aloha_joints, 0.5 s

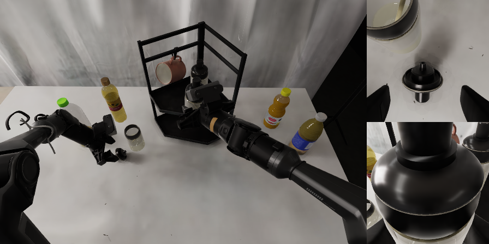R joints 42 93 -71 -54 11 59, 412 -2 269, 79 44 -43, 49 -87 -1, 62. L joints 12 109 -68 -33 54 100, 371 290 74, 15 -38 -91, -92 -40 2, 76. Camera 2 1 717, 62 5 -79, 5 -100 -3
[0.206, 1.902, -1.189, -0.574, 0.950, 1.739, 0.76, 0.736, 1.627, -1.238, -0.948, 0.186, 1.030, 0.62]

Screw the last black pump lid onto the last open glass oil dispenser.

[0.207, 1.895, -1.191, -0.581, 0.941, 1.739, 0.77, 0.742, 1.877, -1.553, -1.190, 0.577, 1.407, 0.21]
